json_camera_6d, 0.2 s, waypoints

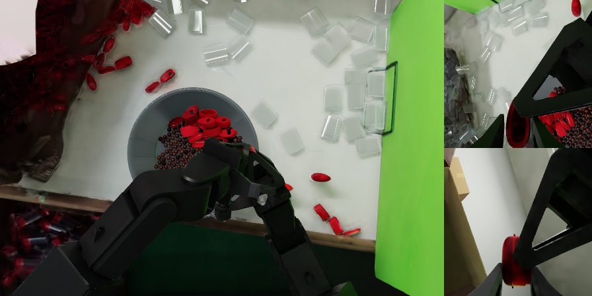R 51 12 1024, -35 -72 -60, 31 52 -80, 23. L 35 9 1004, 48 -35 80, -19 85 49, 22. Camera 1298, 0 -6 -100
{"right": {"position": [0.051, 0.012, 1.024], "rotation": [-0.885, 0.463, -0.043, 0.308, 0.516, -0.800], "gripper": 0.023}, "left": {"position": [0.035, 0.009, 1.004], "rotation": [0.855, 0.384, -0.348, -0.185, 0.853, 0.487], "gripper": 0.022}}

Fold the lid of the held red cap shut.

{"right": {"position": [0.056, 0.010, 1.022], "rotation": [-0.890, 0.453, -0.044, 0.304, 0.519, -0.799], "gripper": 0.018}, "left": {"position": [0.030, 0.011, 0.997], "rotation": [0.856, 0.381, -0.349, -0.182, 0.855, 0.486], "gripper": 0.033}}
